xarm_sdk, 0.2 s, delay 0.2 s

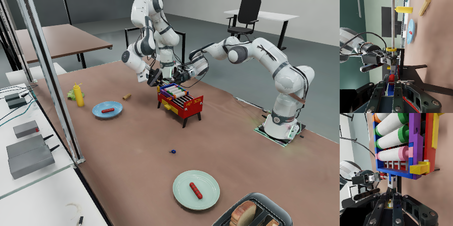R 309 -190 157, -71 1 -70, 70 -8 -71, 8. L 254 -155 152, 98 17 -1, 0 -6 -100, 15. Camera 1126 908 806, -53 -65 -55, -78 63 0
right.set_servo_cartesian([309.5, -190.1, 156.8, -134.5, 2.8, 86.6])
right.set_gripper_position(77)
left.set_servo_cartesian([253.8, -154.6, 151.6, -90.8, -3.6, -79.9])
left.set_gripper_position(154)

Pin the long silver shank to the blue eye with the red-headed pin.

right.set_servo_cartesian([309.5, -190.2, 156.9, -134.5, 2.7, 86.6])
right.set_gripper_position(0)
left.set_servo_cartesian([257.9, -155.0, 150.4, -90.8, -3.3, -80.1])
left.set_gripper_position(0)
